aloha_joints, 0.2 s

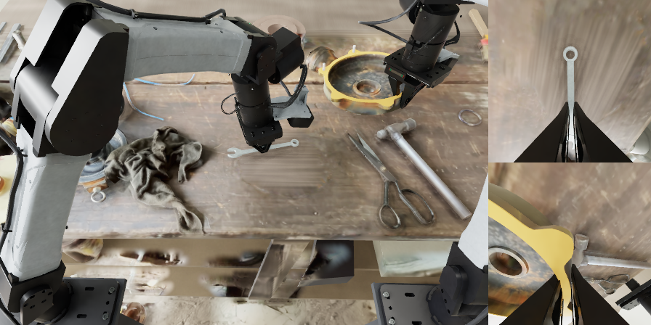R joints 1 123 103 -76 3 53, 393 -316 73, -10 -5 -99, -79 -60 11, 12. L joints -45 128 101 -57 7 28, 303 -27 31, -1 -16 -99, -96 -27 5, 9. Camera -93 -2 555, 56 2 -83, 2 -100 -1
[-0.793, 2.233, 1.755, -0.987, 0.115, 0.489, 0.10, 0.011, 2.152, 1.804, -1.318, 0.052, 0.933, 0.12]

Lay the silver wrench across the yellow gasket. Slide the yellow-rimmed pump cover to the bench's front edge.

[-0.716, 1.978, 1.659, -1.049, 0.056, 0.233, 0.00, 0.009, 2.157, 1.821, -1.326, 0.040, 0.929, 0.00]
